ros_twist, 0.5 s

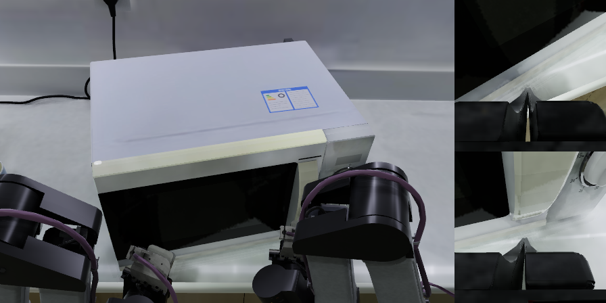R 217 -154 17, 99 -11 -9, -11 -99 6, 0. L 158 87 18, 94 -32 -16, -34 -93 -12, 0. Camera -255 -13 714, 73 -2 -68, -1 -100 2

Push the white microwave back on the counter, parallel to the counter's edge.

right_twist: {linear: {x: 0.000, y: 0.001, z: 0.000}, angular: {x: 0.00, y: 0.00, z: 0.01}}
right_gripper: {position: 0.000}
left_twist: {linear: {x: -0.001, y: 0.000, z: 0.000}, angular: {x: 0.00, y: 0.00, z: 0.00}}
left_gripper: {position: 0.000}
